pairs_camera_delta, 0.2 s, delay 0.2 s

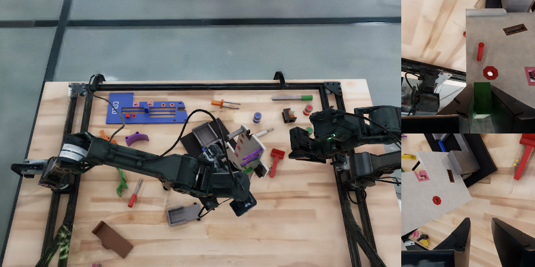R 256 61 877, -57 34 75, 82 27 50, 19. L 110 112 883, 60 -2 80, -52 -77 37, 12. Camera 1041, -1 -43 -90

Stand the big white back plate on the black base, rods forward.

R: position x=+0 y=+0 z=+0 rotation rx=+0.0 ry=-0.1 rz=+0.1 grip=+1 | L: position x=+5 y=-2 z=+2 rotation rx=+0.1 ry=+0.0 rz=+0.0 grip=-12
